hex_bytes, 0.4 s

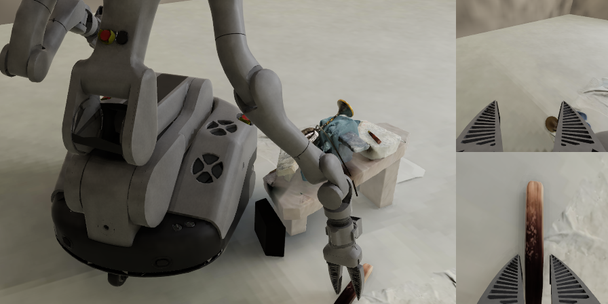R 343 1171 1183, 19 98 -10, 80 -21 -56, 55. L -377 737 1918, 23 63 74, 95 1 -30, 118. Base. Camera 1199, 0 51 86, 100 0 0

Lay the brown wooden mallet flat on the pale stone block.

8377FD80C7FF81580587A800800800800800800036800800800
